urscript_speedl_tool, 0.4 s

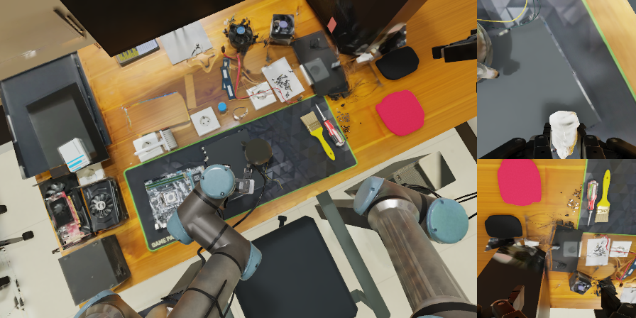R 438 472 317, -19 89 42, -91 0 -42, 88. L -44 864 46, 0 100 0, -10 0 -99, 31. Camera 895, 0 99 16, 100 0 0

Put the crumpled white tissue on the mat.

speedl(in_tool([0.000, 0.000, 0.000, 0.00, 0.00, 0.00]), a=5) # right
rq_move(0) # right
speedl(in_tool([0.000, 0.000, 0.000, 0.00, 0.00, 0.00]), a=5) # left
rq_move(234) # left
